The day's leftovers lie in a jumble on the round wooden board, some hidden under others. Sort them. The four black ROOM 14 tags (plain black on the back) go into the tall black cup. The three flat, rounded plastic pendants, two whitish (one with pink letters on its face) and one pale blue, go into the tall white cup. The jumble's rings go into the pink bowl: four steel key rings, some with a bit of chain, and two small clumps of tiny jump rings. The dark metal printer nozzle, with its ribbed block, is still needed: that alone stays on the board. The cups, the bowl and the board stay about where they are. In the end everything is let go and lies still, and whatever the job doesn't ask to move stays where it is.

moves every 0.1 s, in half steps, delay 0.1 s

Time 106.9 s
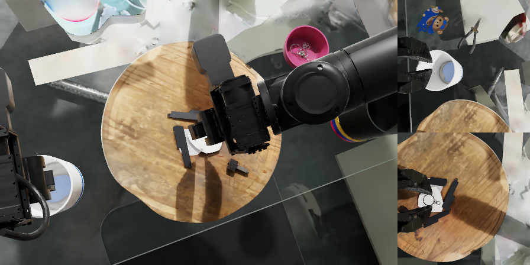C579 R536697277497600508592500538024e612594294 L461672248490600498597510522014e427578187

R548460506503466501490
R547460505504466502490
R544462504502468503490
R544464504501470502490
R522476507503484501490
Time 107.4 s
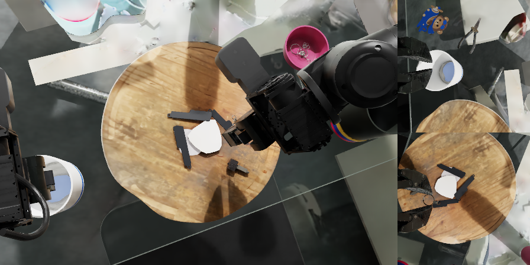C579 R549689276494600507577500564024e622584298 L461672248490600498597510522014e427578187

R503488508
R493496504
R495496503
R495496503
R495496503
R495496503
R497498502
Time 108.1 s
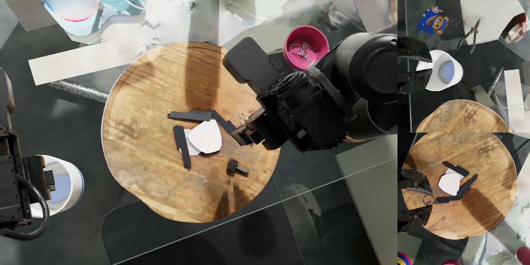C579 R551687277494600508574500567024e625581298 L461672248490600498597510522014e427578187

hold
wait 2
R514504517498502501490
R530506533498504501490
R546510554502508499490
R552512556501508497490
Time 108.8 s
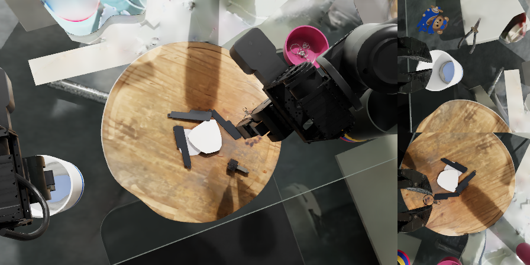C579 R554687281492599507575501566024e628579298 L461672248490600498597510522014e427578187

R552514556501508497490
R552512559502508499490
R554512558502508499490
R554512558502508499490
R552512556499508498490
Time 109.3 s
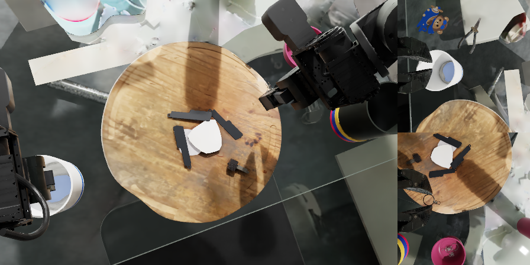C579 R565690294493599508579500562024e637575296 L461672248490600498597510522014e427578187

R555512557499508498490
R554512558502508499490
R555512557502508499490
R554512555501508497490
R552510556501508497490
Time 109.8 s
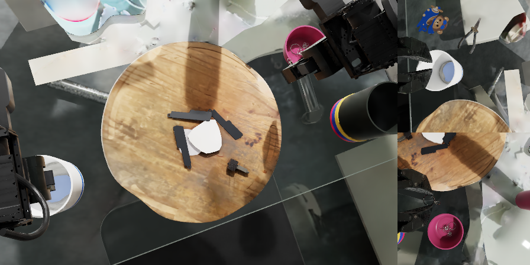C579 R578693308494599508582501557024e642571295 L461672248490600498597510522014e427578187

R550520553500506500490
R550530553500508500490
R545530542501508497490
R531546525
R521564513
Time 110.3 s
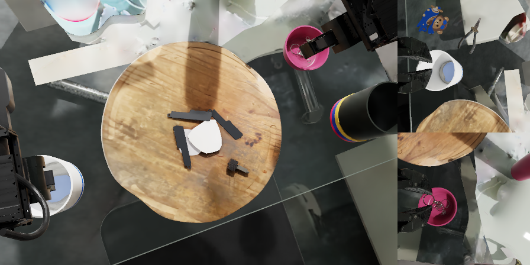C579 R588699321494599509585500552024e643571294 L461672248490600498597510522014e427578187

R515554504
R512546499e485532496
R506548501e482534495
R506536494497500499514
R501516494498500501507
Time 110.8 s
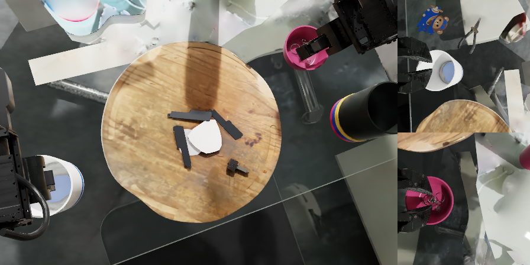C579 R591711323495599509585500552025e638578294 L461672248490600498597510522014e427578187

hold
hold
hold
hold
R502474499
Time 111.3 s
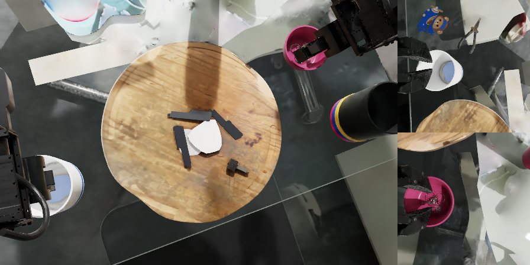C579 R591712322494599509585500552031e638579294 L461672248490600498597510522014e427578187

R502448499
R489434495508506504500
R482434491514512507500
R479446476514514510500
R479454476517514510500
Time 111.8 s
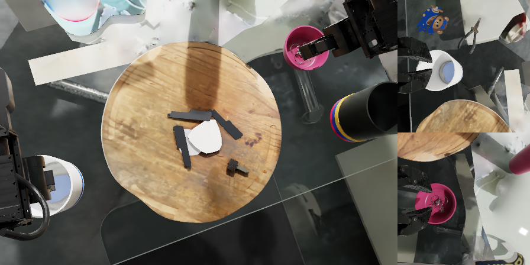C579 R589700321492598516588499548031e646573291 L461672248490600498597510522014e427578187

R488476479509508506500
R496494483
hold
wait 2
R482500481503502501500
R465502466507504503500
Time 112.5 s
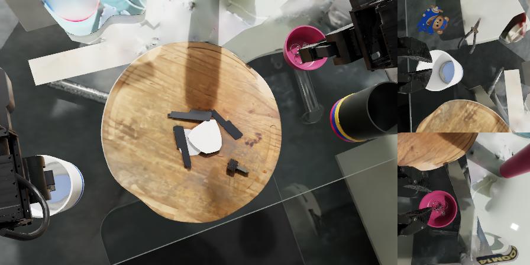C579 R586695318490597523591499543031e651572288 L461672248490600498597510522014e427578187

R449506445505504504500
R447508439504504502500
R445508436505502504500
R445508436505502504500
R445508433504504502500
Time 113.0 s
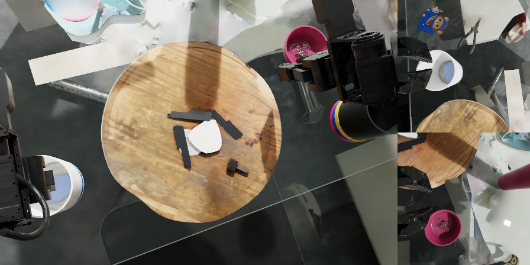C579 R575695308489595530593499538031e648579287 L461672248490600498597510522014e427578187

R442508435505504504500
R463506455
R464508454501500502500
R455504455506504501500
R440506437505504504500
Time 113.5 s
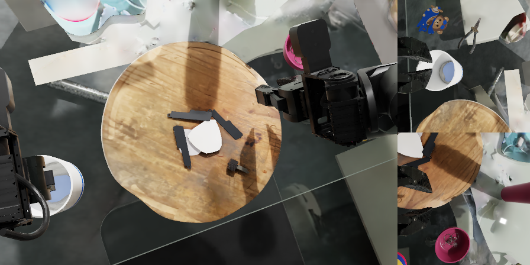C579 R565696299489593535594498534031e643586287 L461672248490600498597510522014e427578187

R463506455
R464508454501500502495
R458504456507504503495
R443508437505504504500
R465508456
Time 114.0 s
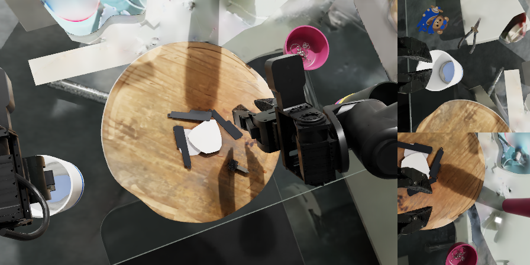C579 R553697287488590542596499529027e632598285 L461672248490600498597510522014e427578187

R462506458504502502500
R456504457508504502500
R442508435505502504500
R465506459
R465506459501502502500
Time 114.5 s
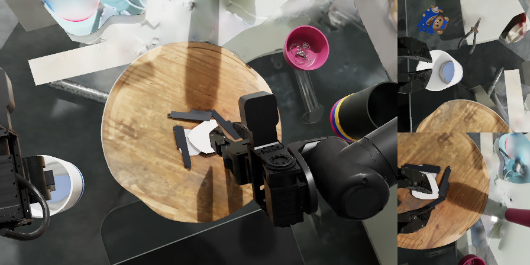C579 R544698277488588546597499526026e622607280 L461672248490600498597510522014e427578187

R458504459506506501500
R447504447505504504500e452544450
R463504460504502502500e471532457
R475506466503502501500
R474504472
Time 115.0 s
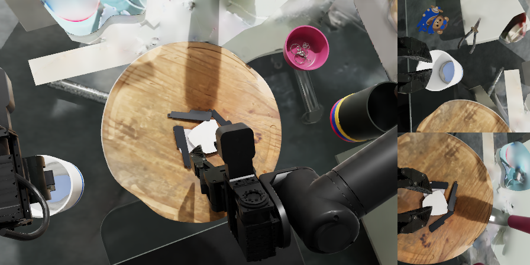C579 R534698268489586551597500523026e613616270 L461672248490600498597510522014e427578187

R473502475503502501500
R478500481
R492506477500504500500e506520455
R490504482
R492504484
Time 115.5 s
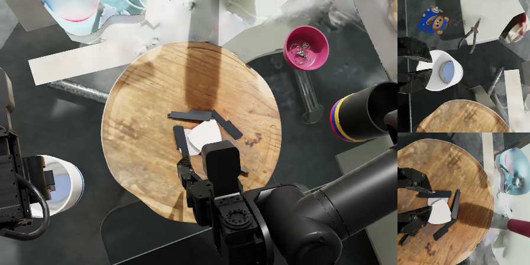C579 R529698264489584553598500521026e612621261 L461672248490600498597510522014e427578187

R488502486501502502500
R489502488
R492502488
R495500496e502506482
Re504504485
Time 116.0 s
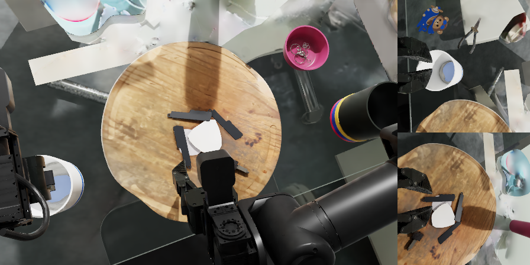C579 R527699261489584554598500520026e611623256 L461672248490600498597510522014e427578187

hold
hold
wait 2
R497520509
R496538519503500501500
R498546523504502499500
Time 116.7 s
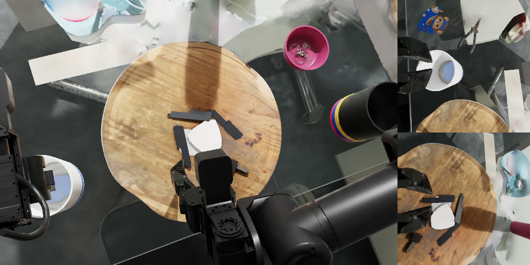C579 R526700261488584554598501521026e611623254 L461672248490600498597510522014e427578187

R496546519e491510470
R495536511e495508467
R502528499
R501516494
R499510498
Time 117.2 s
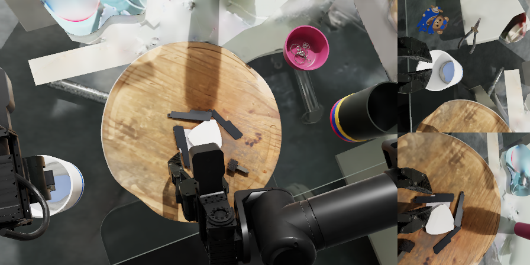C579 R526711265489583555598500520026e610625249 L461672248490600498597510522014e427578187

R497504499
R499502498e502504482
R499502498500502500481e502504482
R501504494500502500481
R499502496500502500486
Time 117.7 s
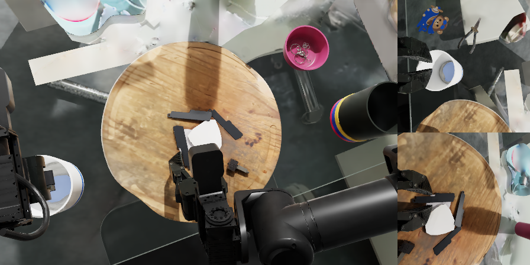C579 R526712265489582556598500520022e610625247 L461672248490600498597510522014e427578187

R502502496497500499494
R502502496497500499494
R502502499500500500494
R503494501
R503484501
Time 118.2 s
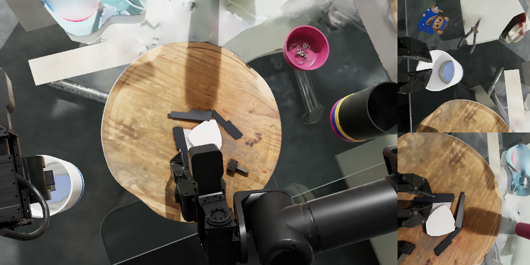C579 R526711265489582555598500519014e610625247 L461672248490600498597510522014e427578187

R506462501
R505444504
R519446511494484499490
R532456515489470495490e574474549
R546458529491466494490e585464554
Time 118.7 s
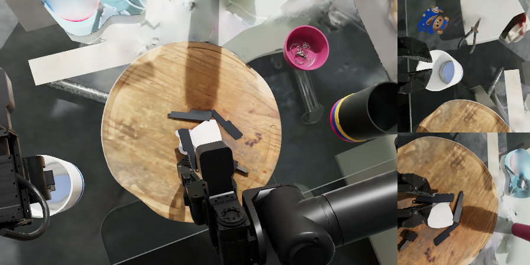C579 R529703264487585551596499527014e617623253 L461672248490600498597510522014e427578187

R551456529491468497490
R552456530492468496490
R553456532491468494490
R550456531492468496490
R550454534492468496490
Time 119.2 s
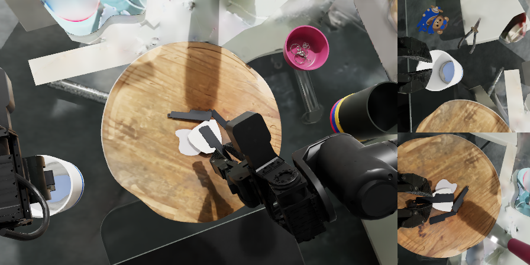C579 R541695266479591536585499553014e634612266 L461672248490600498597510522014e427578187

R548458532492470496490
R543458536495472496490
R525472526499484498490
R505484521
R496494505
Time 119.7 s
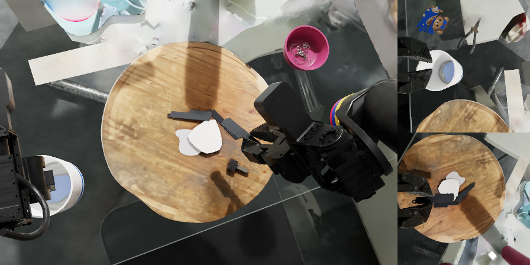C579 R552687271476594523570500572013e645597276 L461672248490600498597510522014e427578187

R495496503
R495496503
R496496501
R497496499
R498498501
hold
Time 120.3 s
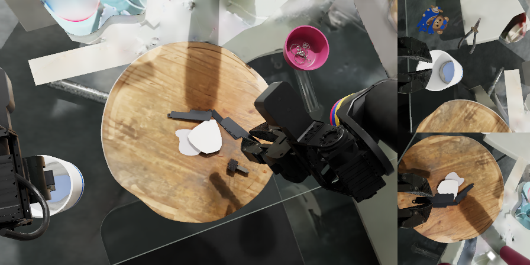C579 R552686271475594524569501572013e646596277 L461672248490600498597510522014e427578187

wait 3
R523490506498496497490
R546480510496492493490
R561474519496490491490
R567470520495490489490
R567468520495490489490
R540480516497494495490
